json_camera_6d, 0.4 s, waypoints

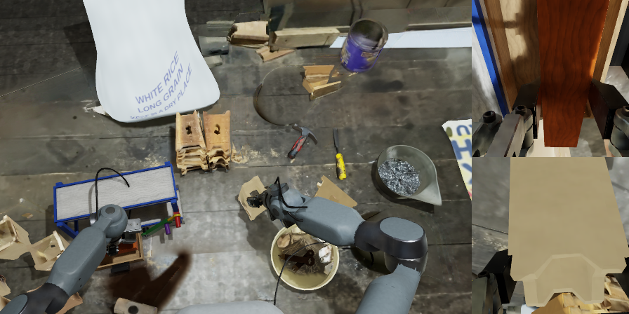R 75 136 1443, -27 -2 96, -85 48 -23, 68. L -444 328 1396, -26 47 84, 22 88 -42, 36. Camera 1494, 1 -43 -90
{"right": {"position": [0.075, 0.136, 1.443], "rotation": [0.457, 0.878, 0.142, -0.848, 0.479, -0.229], "gripper": 0.068}, "left": {"position": [-0.444, 0.328, 1.396], "rotation": [0.941, -0.071, 0.331, 0.215, 0.880, -0.423], "gripper": 0.036}}

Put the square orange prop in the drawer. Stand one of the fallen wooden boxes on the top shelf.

{"right": {"position": [0.075, 0.136, 1.443], "rotation": [0.458, 0.878, 0.141, -0.848, 0.479, -0.229], "gripper": 0.048}, "left": {"position": [-0.446, 0.342, 1.426], "rotation": [0.939, -0.070, 0.336, 0.215, 0.883, -0.417], "gripper": 0.020}}
